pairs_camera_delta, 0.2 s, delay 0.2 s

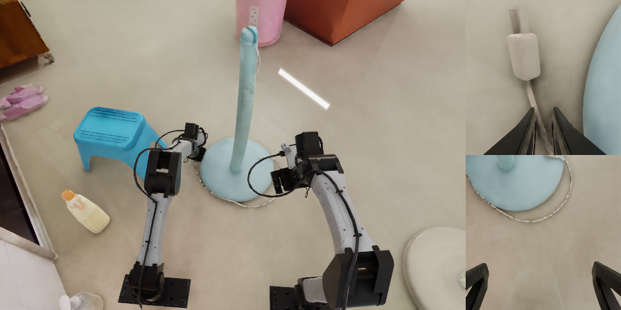R 180 81 856, -12 22 97, 96 -21 17, 97. L -171 -4 1257, 4 13 99, 93 36 -8, 18. Camera 1056, 1 -56 -83

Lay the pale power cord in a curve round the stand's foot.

R: position x=+0 y=+0 z=+0 grip=+1 | L: position x=+0 y=-19 z=-60 rotation rx=+0.3 ry=+2.8 rz=+0.8 grip=+24
